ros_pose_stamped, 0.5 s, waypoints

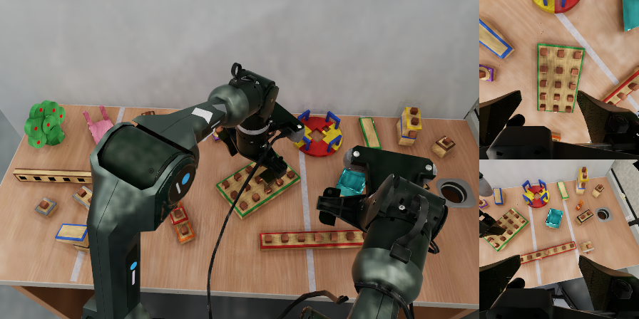R 186 -217 158, 44 -8 -89, -18 -98 0, 100. L 337 -30 65, 4 -1 -100, -72 -70 -2, 99. Camera -112 -31 712, 58 3 -81, 6 -100 0
right_pose: {position: {x: 0.1856, y: -0.2169, z: 0.1578}, orientation: {x: 0.969, y: -0.087, z: 0.230, w: 0.020}}
right_gripper: {position: 0.0998}
left_pose: {position: {x: 0.3367, y: -0.0299, z: 0.0646}, orientation: {x: -0.921, y: 0.389, z: -0.020, w: 0.001}}
left_gripper: {position: 0.0990}

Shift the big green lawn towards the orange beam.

right_pose: {position: {x: 0.1856, y: -0.2167, z: 0.1575}, orientation: {x: 0.968, y: -0.088, z: 0.234, w: 0.022}}
left_pose: {position: {x: 0.3312, y: -0.0439, z: 0.0559}, orientation: {x: -0.906, y: 0.422, z: -0.005, w: 0.004}}
left_gripper: {position: 0.0998}
